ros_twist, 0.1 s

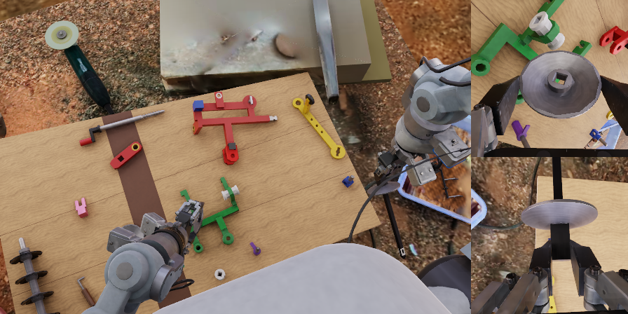R 238 -386 281, -14 14 -98, -10 98 16, 17. L 302 22 234, 34 -41 -85, 68 -52 52, 72. Camera 101 9 1213, 30 -11 -95, -35 -94 0

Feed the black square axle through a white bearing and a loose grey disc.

right_twist: {linear: {x: 0.047, y: -0.052, z: 0.002}, angular: {x: 0.38, y: 0.15, z: -1.25}}
right_gripper: {position: 0.000}
left_twist: {linear: {x: 0.051, y: -0.090, z: -0.008}, angular: {x: -0.35, y: 0.94, z: 0.96}}
left_gripper: {position: 0.031}
